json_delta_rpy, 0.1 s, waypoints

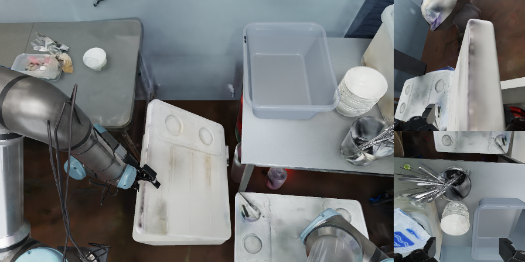R 371 -463 1218, 48 -2 -87, 2 100 -1, 88. L 303 235 670, -45 -59 -67, -6 77 -64, 87. Camera 6 -1 1728, 46 6 -89, 3 -100 -5

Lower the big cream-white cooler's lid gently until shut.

{"left": {"position": {"x": -1.3, "y": 25.2, "z": -30.6}, "rotation": {"roll": -6.6, "pitch": -2.5, "yaw": 1.8}}}
